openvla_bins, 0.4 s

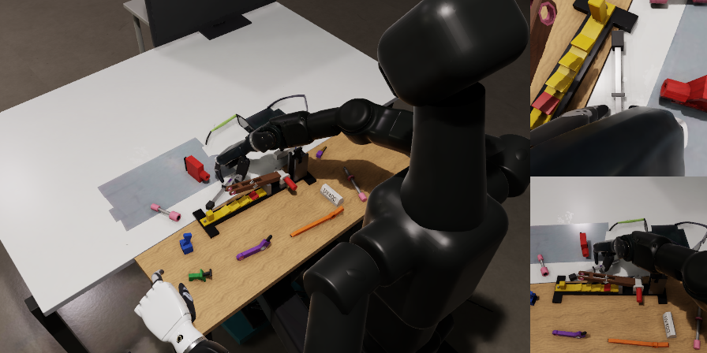R -104 19 1398, -23 92 33, -88 -34 33, 24, tips -31 86 170, -32 133 176, -33 99 117, -52 101 114, -69 103 109. L -190 208 1017, -13 -31 94, -73 -61 -30, 40, tips -7 82 174, -7 141 185, 6 98 122, 25 101 123, 44 103 122. Camera 1054, 0 -68 -74

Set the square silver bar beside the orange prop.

127 132 130 128 128 128 77 128 128 128 128 128 128 128 128 128 128 128 128 128 128 128 128 128 128 128 128 128 116 128 128 128 128 128 128 128 128 128 128 128 128 128 128 128
